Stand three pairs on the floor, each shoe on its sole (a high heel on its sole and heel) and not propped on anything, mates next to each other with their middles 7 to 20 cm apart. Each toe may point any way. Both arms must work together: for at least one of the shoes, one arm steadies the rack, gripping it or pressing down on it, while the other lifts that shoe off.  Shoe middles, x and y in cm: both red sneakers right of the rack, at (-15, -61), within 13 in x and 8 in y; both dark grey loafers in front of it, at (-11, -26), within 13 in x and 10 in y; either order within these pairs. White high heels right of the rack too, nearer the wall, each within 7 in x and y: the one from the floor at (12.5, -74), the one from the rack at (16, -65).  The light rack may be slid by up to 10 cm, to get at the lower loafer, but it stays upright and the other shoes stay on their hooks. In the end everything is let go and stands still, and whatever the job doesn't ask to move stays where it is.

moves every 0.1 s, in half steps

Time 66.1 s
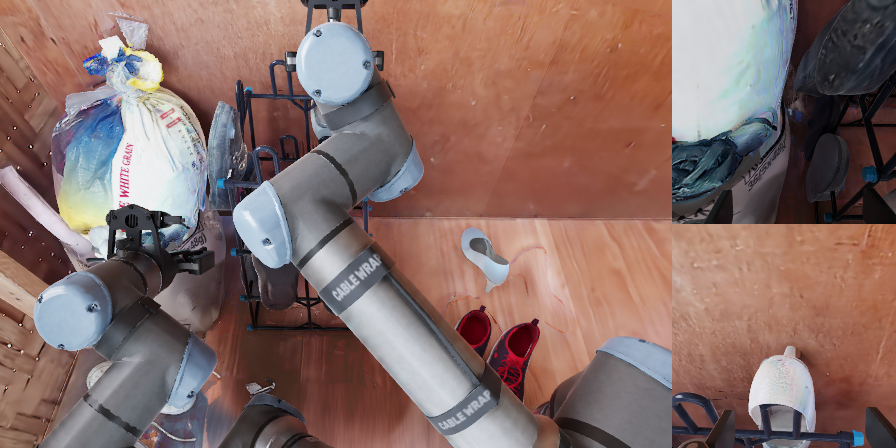C556 R502609408500556583600500500088 L434665350501573568600500498087

R479508510
R489504506
R494504503
R496504503
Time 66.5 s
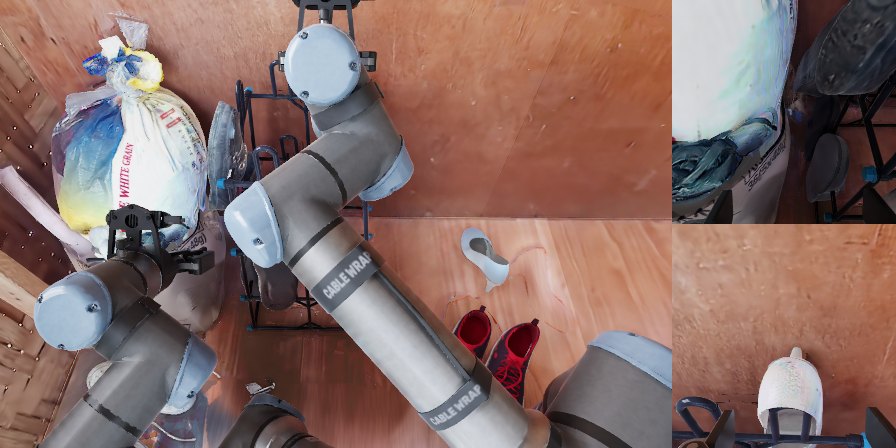C556 R500610409502556583600500498088 L434665350501573568600500498087

hold
hold
hold
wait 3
R500508514500500500492
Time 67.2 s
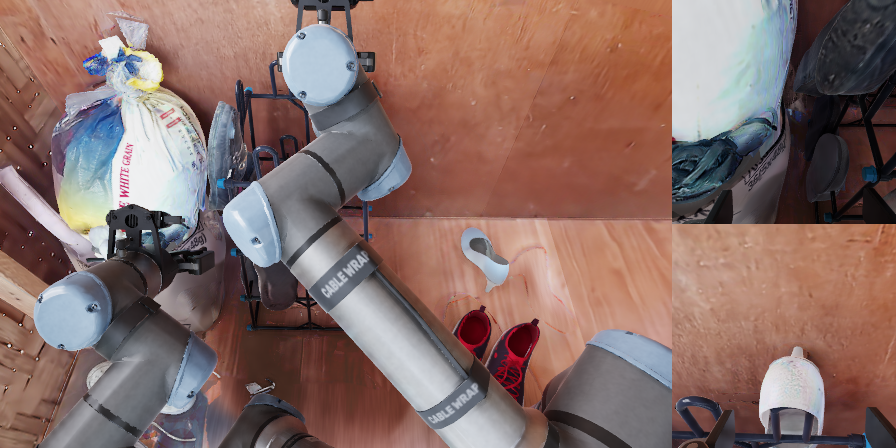C556 R500611409502556583600500498088 L434665350501573568600500498087

R499518529500500500492
R498530545500500500492
R498538557
R499542561
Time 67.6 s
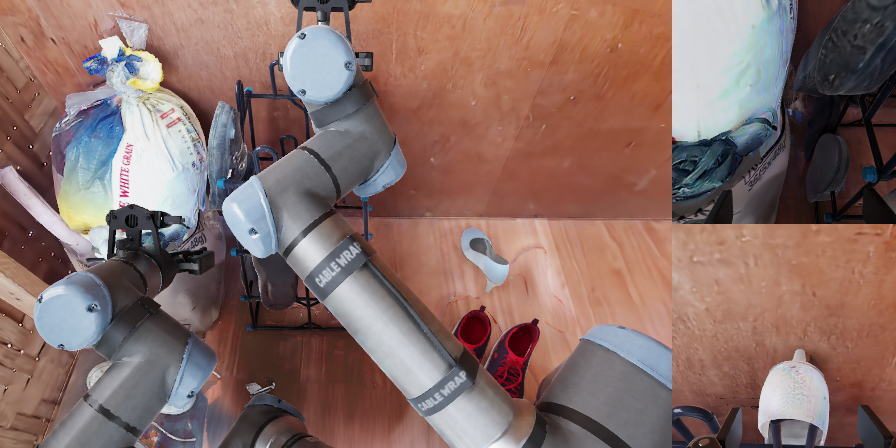C556 R499614414502556583600500498080 L434665350501573568600500498087

R501542561
R500540559
R502538557
R501532549
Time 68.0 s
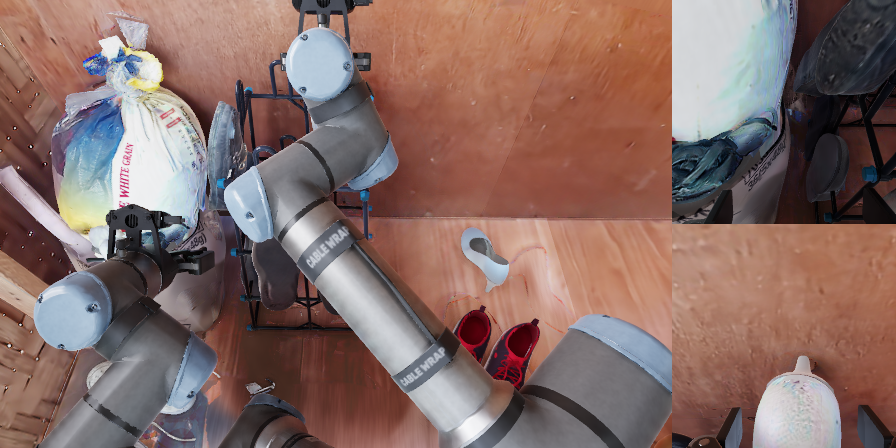C556 R499619421502556583600500498080 L434665350501573568600500498087

R501526540
R501518528
R501510518
R502506510
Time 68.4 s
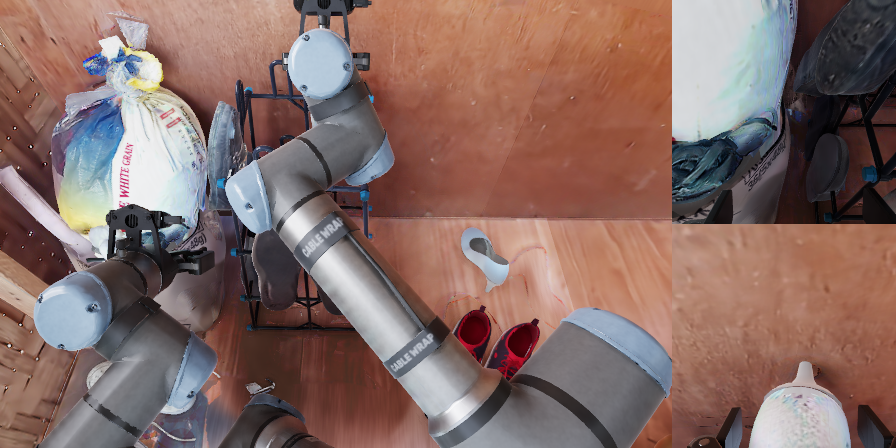C556 R499621425502556583600500498080 L434665350501573568600500498087

R501502506
R500500502500500500460
R500500502500500500460
R500500502500500500460
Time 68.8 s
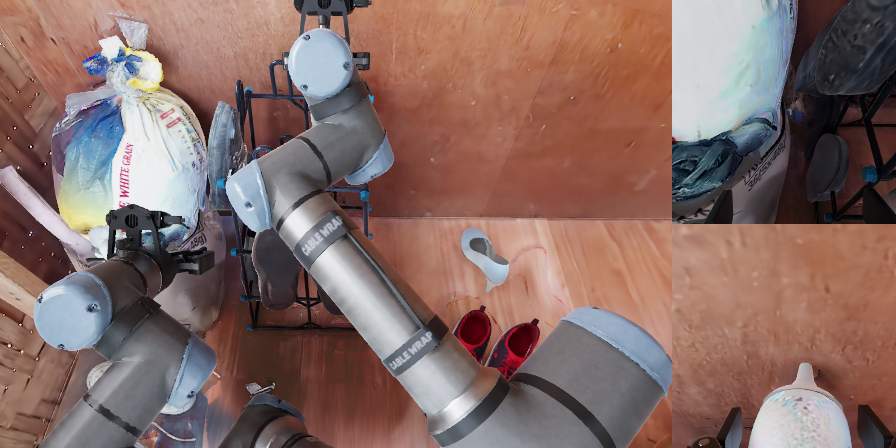C556 R500621425502556583600500498072 L434665350501573568600500498087

hold
R500500500500500500460
R500500500500500500460
R500500500500500500460
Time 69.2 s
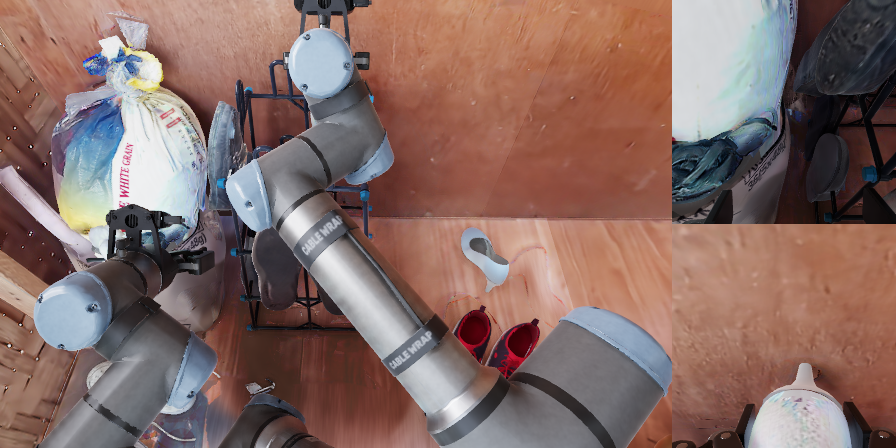C556 R500621425502556583600500498063 L434665350501573568600500498087

R500500500500500500460
R499496496508500501490
R501490494514500501490
R500476490520500500490
